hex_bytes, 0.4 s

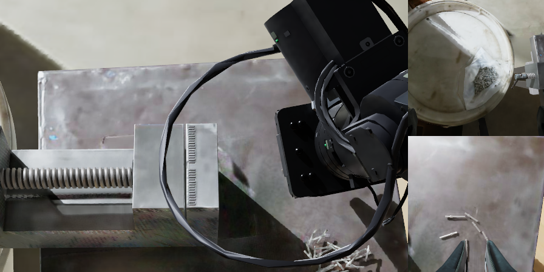R 105 668 342, -7 91 40, 98 -1 21, 17. L -348 397 276, 2 87 49, 100 -1 -2, 98. Camera 707, 1 88 47, 100 -1 0

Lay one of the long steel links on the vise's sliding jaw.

7B87BA8397F681A809D55800800800800800800000
